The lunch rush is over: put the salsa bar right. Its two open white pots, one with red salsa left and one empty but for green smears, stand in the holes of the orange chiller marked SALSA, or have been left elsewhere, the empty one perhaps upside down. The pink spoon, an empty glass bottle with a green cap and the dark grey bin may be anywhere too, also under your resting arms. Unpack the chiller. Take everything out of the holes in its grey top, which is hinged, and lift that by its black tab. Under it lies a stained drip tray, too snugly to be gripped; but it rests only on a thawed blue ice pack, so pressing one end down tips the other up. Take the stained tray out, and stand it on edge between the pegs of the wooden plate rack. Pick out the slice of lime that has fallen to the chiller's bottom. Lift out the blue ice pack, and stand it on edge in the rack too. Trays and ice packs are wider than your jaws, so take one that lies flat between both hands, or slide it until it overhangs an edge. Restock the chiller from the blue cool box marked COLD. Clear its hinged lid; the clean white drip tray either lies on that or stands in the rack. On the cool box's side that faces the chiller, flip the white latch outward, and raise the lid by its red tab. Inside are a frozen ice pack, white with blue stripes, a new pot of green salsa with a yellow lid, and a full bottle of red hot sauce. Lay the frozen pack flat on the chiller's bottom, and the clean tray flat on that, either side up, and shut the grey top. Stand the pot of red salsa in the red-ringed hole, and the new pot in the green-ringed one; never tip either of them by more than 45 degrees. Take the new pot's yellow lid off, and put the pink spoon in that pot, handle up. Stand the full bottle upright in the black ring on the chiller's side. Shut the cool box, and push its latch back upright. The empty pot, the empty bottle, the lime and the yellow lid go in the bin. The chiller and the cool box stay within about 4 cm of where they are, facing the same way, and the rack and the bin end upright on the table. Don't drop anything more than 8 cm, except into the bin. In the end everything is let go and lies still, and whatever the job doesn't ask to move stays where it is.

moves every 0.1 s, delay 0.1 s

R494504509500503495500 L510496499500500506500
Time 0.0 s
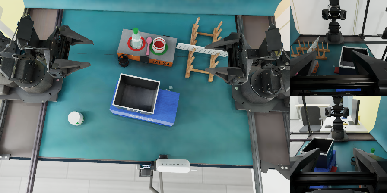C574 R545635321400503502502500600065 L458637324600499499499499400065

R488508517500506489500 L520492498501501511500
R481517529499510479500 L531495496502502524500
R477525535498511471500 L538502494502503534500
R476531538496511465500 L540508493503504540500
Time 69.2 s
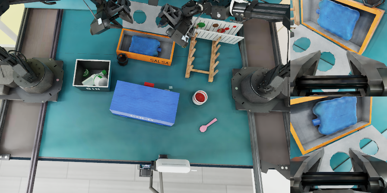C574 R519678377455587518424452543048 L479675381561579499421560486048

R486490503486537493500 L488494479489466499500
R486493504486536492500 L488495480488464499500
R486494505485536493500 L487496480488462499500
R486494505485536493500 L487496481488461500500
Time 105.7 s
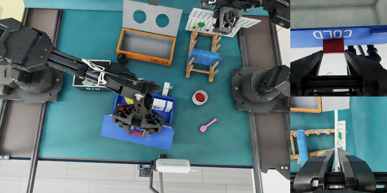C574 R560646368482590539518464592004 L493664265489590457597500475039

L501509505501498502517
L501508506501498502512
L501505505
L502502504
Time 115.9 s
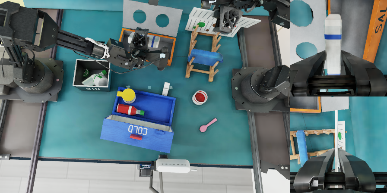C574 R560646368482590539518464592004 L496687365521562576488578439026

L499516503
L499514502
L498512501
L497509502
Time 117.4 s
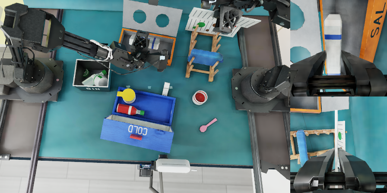C574 R560646368482590539518464592004 L496693366522562576487579440028

L501487490500501498508
L501477482
L496461481500500498500
L493449482500500498500
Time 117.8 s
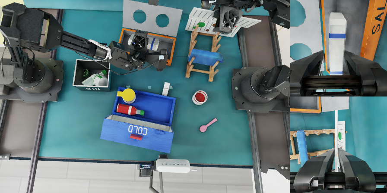C574 R560646368482590539518464592004 L495690365520562576488579440037

L488451495495505501500
L485459506491511504500
R498502498499499499497 L483470515487516505500
R496503497499498499497 L482477520485518506500
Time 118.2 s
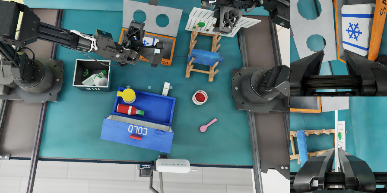C574 R560646368482590539518464592004 L489674367524568569475573436037

R485508496502497497497 L483481519485519505478
R475513494504496496497 L486483516485518505478
R455520493510497496497 L488483514486517504487
R442523495515498496497 L489483514486516504500
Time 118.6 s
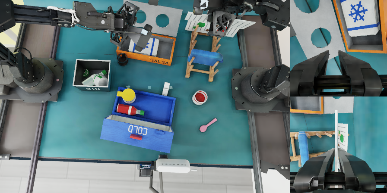C574 R555650367485590541515461591004 L482670376528580553454559434015

R433526495519497496497 L491477517486516502500
R430526496520497496497 L492475520486517502500
R429525497521498496497 L491473523485519503500
R429525497521498496497 L489472526484520504500
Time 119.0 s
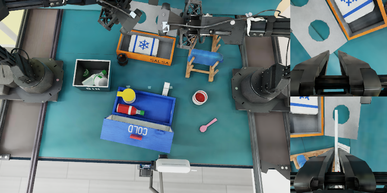C574 R529662367491579560511441580004 L476664386529591530431541440014

R430524497521498496497 L485473527480525507500
R431523497520498496497 L480475527478529510500
R438519498520498496497 L479476521478529510500
R445515499519499496497 L479479515479527510500
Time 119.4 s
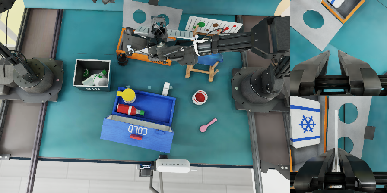C574 R505673367495565576503424565004 L468656399518598500410517459014

R460511499515500498497 L487482507485521506500
R472509500511500499497 L493486502489515504500
R486505501507500501497 L502491499494509500500
R494502501504500503497 L506494497497505498500
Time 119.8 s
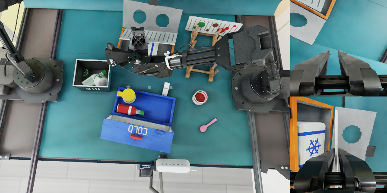C574 R494681367498555584498416555004 L463653403507598483403503475014

R497495500502500503497 L508495497499503497500
R498492500 L508495498500503497500
R498490500 L509495497500503497500
R498489500 L509496497500503497500
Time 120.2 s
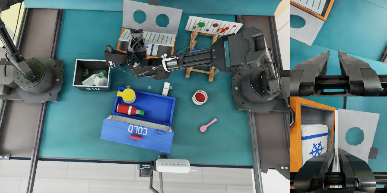C574 R494683367498554584499416554004 L463653403507598483403503475014

R498488500502500503497 L507497497500502498500
R498488500502500503497 L505498497
R499489499 L504499497
R498490498 L503499498
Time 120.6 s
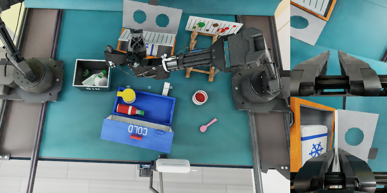C574 R493682367498553585499415553004 L464652403509598483403504476014

R499491499 L502500499
R500492500
R500492500
R500495501
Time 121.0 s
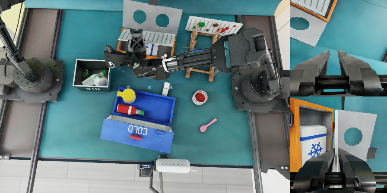C574 R493681367497553585500415553004 L464652403509598482403504477014

hold
hold
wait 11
R501505502497501499497
R502509505494502499497
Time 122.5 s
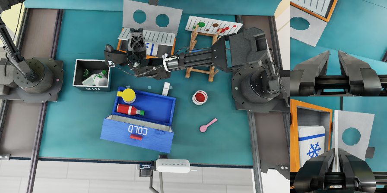C574 R493681367497553585501415553004 L465652403509598483403504477014

R501512504494501499497
R501516506495501498497
R499514504497501499497
R498516503
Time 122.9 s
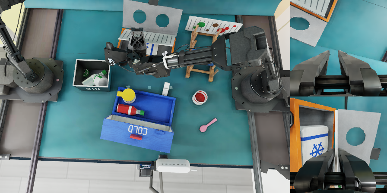C574 R493683368498558582502418558004 L465652403509598483403504477014

R496516503
R494516502
R495516503
R496515503499500497497
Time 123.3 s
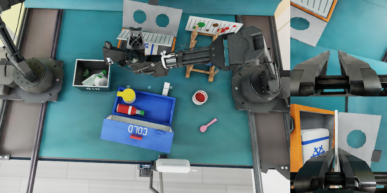C574 R491683368497558581504419558004 L465652403509598483403504477014

R499515503500500496497
R502516503500500496497
R505518502500500499497
R506519503501500502497
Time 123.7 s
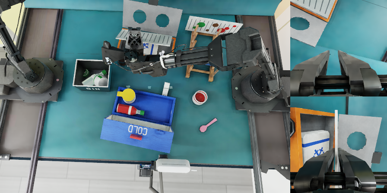C574 R490684368497558581504419558004 L465652403509598483403504477014

R508519503501500504497
R507516503501500505497
R507511504
R508510503
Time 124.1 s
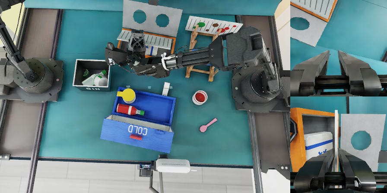C574 R491687369492556582511418557004 L465652403509598483403504477014

R507510503
R507509503
R506509503
R506509503
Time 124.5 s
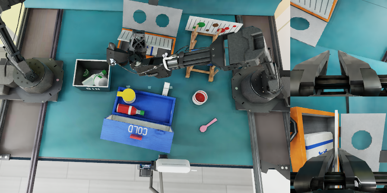C574 R492688369491556582511418557004 L465652403509598483403504477014

R506508503
R506509503
R505508503
R504507503
R505507503
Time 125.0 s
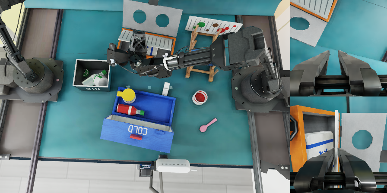C574 R492688369491556582511418557004 L465652403509598483403504477014

R504506503
R503506502
R503505503
R503505503
R501497502500500498497
R499489502499500497497
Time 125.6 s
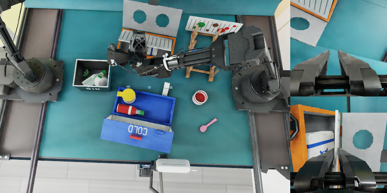C574 R492689369491556582509418557004 L465652403509598483403504477014

R500485501499500495497
R497478500500500496497
R498478498500500496497
R499479496500500496497
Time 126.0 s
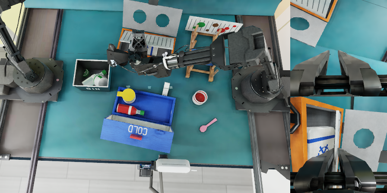C574 R494688368497559581501419559004 L465652403509598483403504477014

R497482496
R494482496500499503497
R493484497501499504497
R492484496501499505497
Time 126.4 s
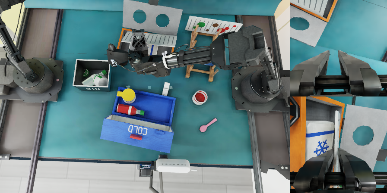C574 R496687368501560580497420560004 L465652403509598483403504477014

R492488496501499504497
R492492497501499504497
R492494497501499505497
R492498497501499504497
R493500498501499503497
R494503497501498503497
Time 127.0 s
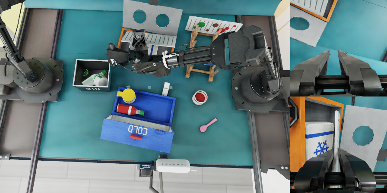C574 R495687368500560580499420560004 L465652403509598483403504477014

R493502497501498503497
R495501497
R496501497
R496500497
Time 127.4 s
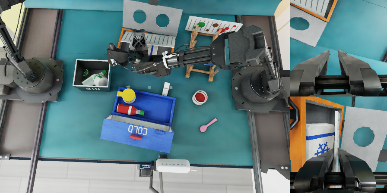C574 R495688369499560580500420560004 L465652403509598483403504477014

R495499497
R494500497
R492500498
R489499499
R488497500
